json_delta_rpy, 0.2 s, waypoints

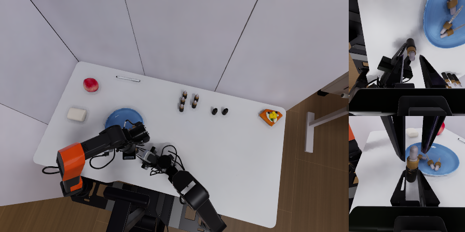R 222 84 70, 24 95 -19, 97 -24 1, 22. L 223 89 121, 4 -4 -100, 96 29 2, 34. Camera 131 -117 1021, 30 7 -95, 23 -97 0

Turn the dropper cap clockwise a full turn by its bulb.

{"right": {"position": {"x": 0.1, "y": -0.8, "z": -8.3}, "rotation": {"roll": -0.6, "pitch": 0.0, "yaw": -0.1}, "grip": 0.00}, "left": {"position": {"x": 1.9, "y": -1.4, "z": -6.3}, "rotation": {"roll": 2.2, "pitch": 2.0, "yaw": 5.3}}}
